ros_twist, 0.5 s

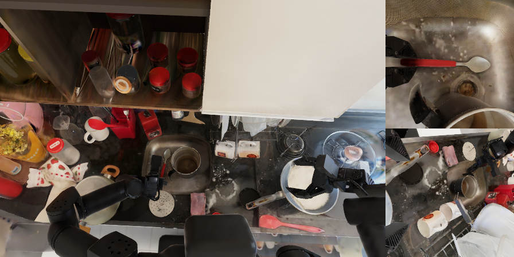R 329 -307 274, 24 59 -77, 93 -38 0, 103. L 368 226 -71, 32 -4 -95, -11 -99 0, 14. Camera 74 54 1197, 43 1 -90, 5 -100 1

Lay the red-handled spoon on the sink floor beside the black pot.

right_twist: {linear: {x: 0.000, y: 0.000, z: 0.000}, angular: {x: 0.00, y: 0.00, z: 0.00}}
right_gripper: {position: 0.103}
left_twist: {linear: {x: -0.003, y: 0.001, z: -0.019}, angular: {x: 0.00, y: 0.00, z: 0.00}}
left_gripper: {position: 0.000}
